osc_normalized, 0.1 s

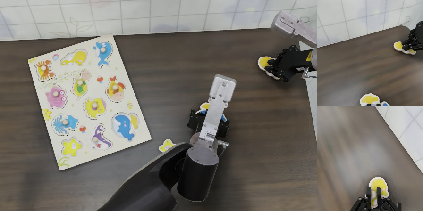R 565 -287 30, 29 50 -82, 85 -52 -1, 11. L 451 -122 32, 65 -26 -71, -37 -93 0, 11. Camera 163 23 978, 32 -3 -95, -8 -100 0

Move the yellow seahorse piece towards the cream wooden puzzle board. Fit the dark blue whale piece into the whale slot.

[0.002, 0.051, 0.021, -0.004, 0.005, -0.076, 0.99, -0.018, 0.055, 0.020, -0.009, 0.015, -0.090, 1.00]
